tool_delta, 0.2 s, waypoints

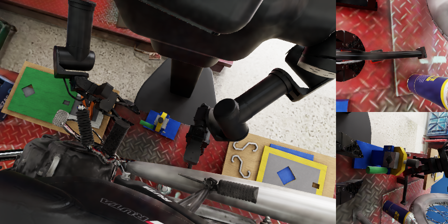R -140 831 119, 71 57 -41, -38 -18 -91, 46. L 111 876 -16, -1 90 -43, -94 14 31, 18. Camera 926, 0 99 17, 100 0 0

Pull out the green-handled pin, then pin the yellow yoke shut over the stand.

R505502508498500501499 L500500500500500500482
